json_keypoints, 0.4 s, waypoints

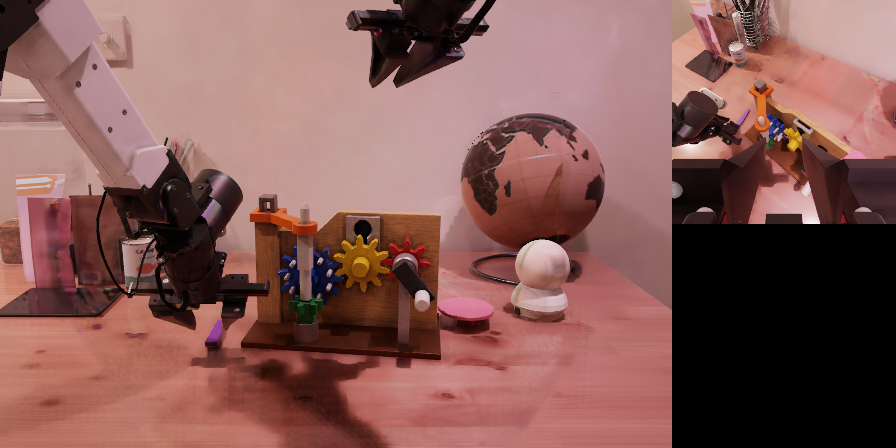R 346 -63 349, 62 39 -68, 53 -85 0, 31. L 409 162 34, 58 0 -82, 0 100 0, 41. Camera -338 -16 350, 97 1 -23, 2 -100 0
{"right": {"points": [271.0, -110.0, 429.9, 332.1, -41.5, 348.5, 359.2, -84.6, 348.5]}, "left": {"points": [339.6, 162.1, 131.8, 409.0, 192.2, 33.8, 408.8, 131.6, 33.8]}}

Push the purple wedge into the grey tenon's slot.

{"right": {"points": [198.0, -207.4, 415.1, 274.9, -151.5, 337.4, 293.0, -199.8, 337.8]}, "left": {"points": [339.2, 162.3, 129.2, 408.0, 193.4, 31.0, 408.1, 132.3, 30.7]}}
